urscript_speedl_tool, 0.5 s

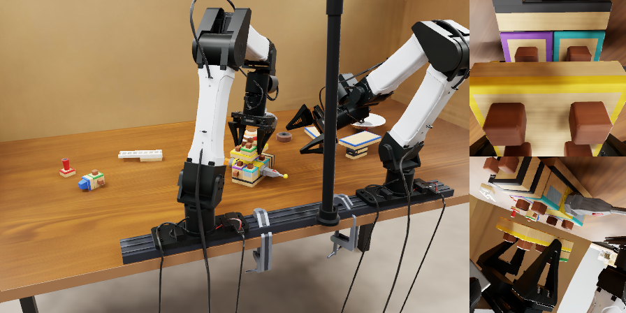R 165 401 1036, -90 42 -13, 29 34 -90, 95. L 36 423 1025, -12 97 -20, 85 0 -53, 63. Camera 517, 0 40 92, 100 1 0

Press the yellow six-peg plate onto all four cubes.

speedl(in_tool([0.000, 0.000, 0.000, 0.00, 0.00, 0.00]), a=5) # right
rq_move(0) # right
speedl(in_tool([0.008, 0.003, 0.019, -0.04, -0.04, -0.01]), a=5) # left
rq_move(194) # left
